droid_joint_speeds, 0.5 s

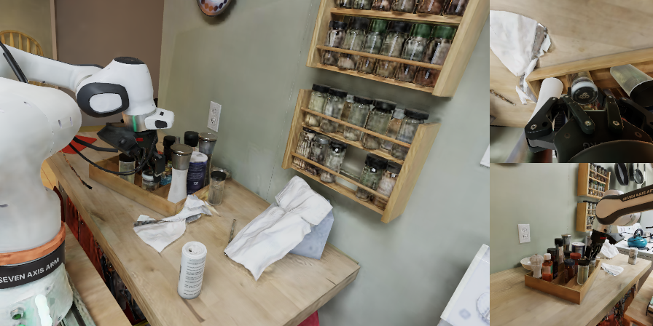R joints -42 -77 92 -152 92 117 -23, 360 244 87, 25 3 -97, -11 99 0, 55. Camera -74 -515 520, 69 62 -37, 71 -68 18

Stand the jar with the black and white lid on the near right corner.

[0.08, 0.00, -0.31, -0.02, -0.29, -0.13, 0.06, 0.83]
